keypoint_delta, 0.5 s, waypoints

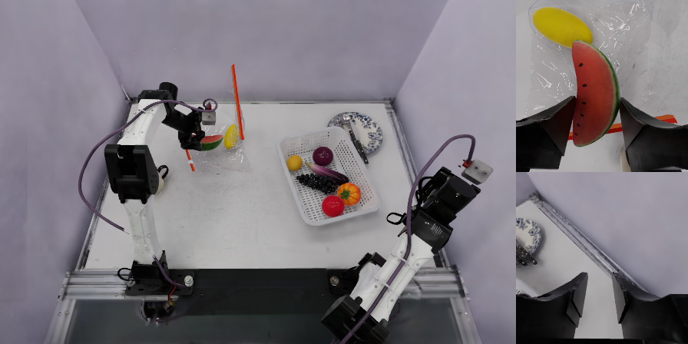R 492 698 361, 66 35 67, 71 0 -70, 34. L -214 817 629, 61 78 14, 13 7 -99, 63. Camera 944, -1 86 52, 100 1 0

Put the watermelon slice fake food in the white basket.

R500500500497500503503500497 L538459386456520514480528433
